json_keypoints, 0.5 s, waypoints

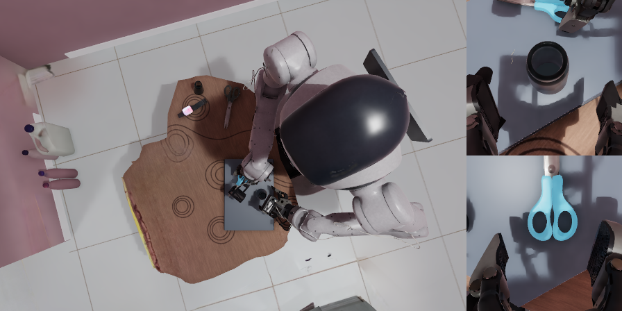R 263 2 53, 22 9 -97, 37 -93 0, 80. L 227 123 99, 37 -64 -67, -86 -50 0, 91. Camera 301 -39 1398, -3 -5 -100, -87 50 0
{"right": {"points": [236.4, -8.4, 169.4, 244.3, 48.5, 52.8, 281.3, -44.2, 52.8]}, "left": {"points": [181.6, 200.5, 179.0, 178.7, 95.4, 98.9, 274.5, 151.4, 98.8]}}

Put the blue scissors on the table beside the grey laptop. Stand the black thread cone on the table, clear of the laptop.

{"right": {"points": [242.5, -7.0, 154.2, 251.2, 49.2, 37.6, 287.6, -42.5, 37.9]}, "left": {"points": [188.6, 188.7, 166.8, 186.0, 83.8, 86.5, 281.3, 139.6, 86.5]}}
